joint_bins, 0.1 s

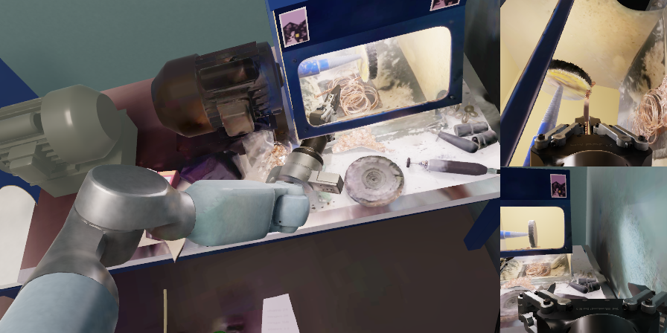R joints -96 77 32 129 9 -15 -2, 422 -204 182, 95 15 -27, 16 -99 2, 104. L joints 2 -66 85 -55 -18 10 -60, 716 117 97, 97 -24 9, 5 -19 -98, 8. Camera 122 37 740, 48 30 -82, 22 -95 -22

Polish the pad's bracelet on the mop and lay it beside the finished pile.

128 128 128 128 128 128 128 255 129 127 129 130 128 127 129 0
